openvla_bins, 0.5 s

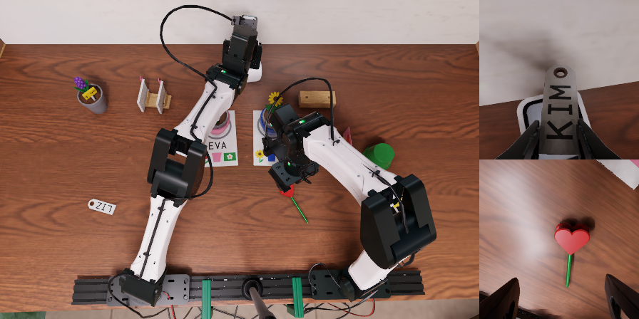R 131 59 867, -4 49 87, 83 -46 30, 61. L 18 -330 932, 15 -64 75, 98 18 -5, 27. Camera 926, 3 -33 -94

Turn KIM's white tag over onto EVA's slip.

128 132 141 121 140 125 171 128 129 129 128 128 128 0
